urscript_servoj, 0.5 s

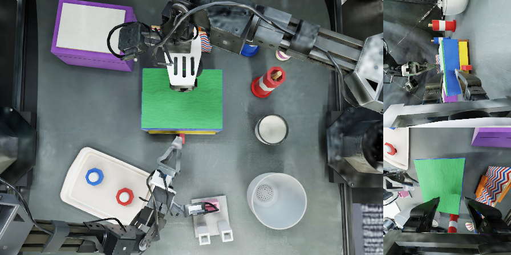R joints -24 31 -24 11 85 -23, 162 -1 132, -21 4 -98, 98 -1 -21, 62. L joints -27 39 13 81 82 -55, 12 11 86, 89 -41 -20, -20 3 -98, 31. Camera -5 -1 700, 8 -3 -100, 0 -100 3
servoj([-0.4165, 0.5391, -0.4168, 0.1976, 1.4826, -0.4085]) # right
rq_move(0) # right
servoj([-0.4689, 0.6741, 0.2288, 1.4078, 1.4389, -0.9589]) # left
rq_move(126) # left

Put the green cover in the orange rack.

servoj([-0.4711, 0.6529, 0.2239, 1.4114, 1.4477, -0.9622]) # left
rq_move(129) # left
